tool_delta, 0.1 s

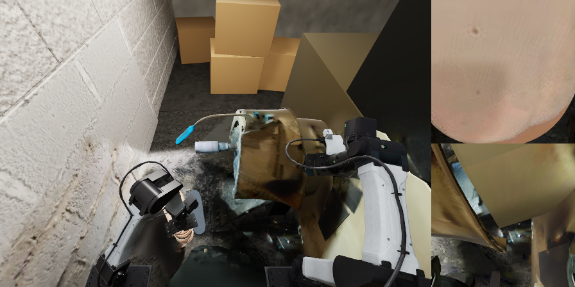R 362 522 355, 1 90 44, 100 0 -3, 98. L -133 1005 307, 1 100 1, 93 -1 37, 98. Camera 1170, 2 75 66, 100 -3 0

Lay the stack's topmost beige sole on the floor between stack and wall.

L507495501502499501500
